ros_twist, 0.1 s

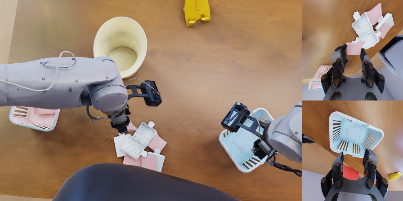R 344 -244 126, 0 0 -100, 94 -34 0, 61. L 283 125 72, -20 -15 -97, -77 -59 25, 39. Camera 195 12 1055, 17 6 -98, 30 -95 0

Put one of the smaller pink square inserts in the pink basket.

right_twist: {linear: {x: 0.000, y: 0.000, z: 0.000}, angular: {x: 0.00, y: 0.00, z: 0.00}}
right_gripper: {position: 0.061}
left_twist: {linear: {x: 0.001, y: -0.003, z: 0.007}, angular: {x: 0.00, y: 0.00, z: 0.00}}
left_gripper: {position: 0.021}
